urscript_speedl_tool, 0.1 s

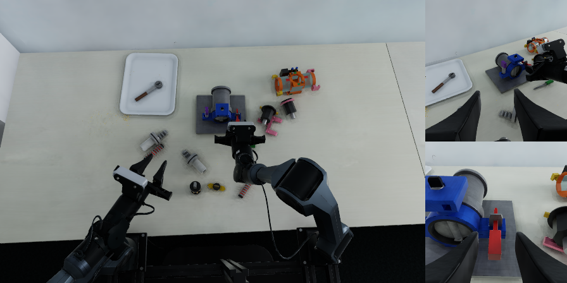R 99 928 398, 0 39 92, 100 0 1, 39. L -143 781 221, 42 23 88, 90 0 -44, 42. Camera 993, 1 94 34, 100 -1 0

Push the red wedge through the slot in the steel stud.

speedl(in_tool([-0.001, -0.004, 0.004, 0.00, 0.00, 0.00]), a=5) # right
rq_move(155) # right
speedl(in_tool([0.000, 0.000, 0.000, 0.00, 0.00, 0.00]), a=5) # left
rq_move(146) # left
